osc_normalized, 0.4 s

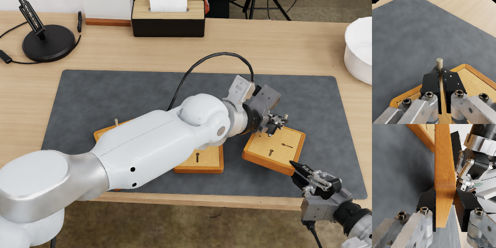R 554 -207 69, 81 54 -22, 35 -15 92, 21. L 701 -213 50, 43 -70 -57, -76 -62 18, 6. Camera 78 17 841, 61 2 -79, 3 -100 0

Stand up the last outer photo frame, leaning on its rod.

[0.000, 0.000, 0.000, 0.000, 0.000, 0.000, 0.73, -0.005, 0.006, -0.011, 0.013, -0.005, -0.001, 0.41]
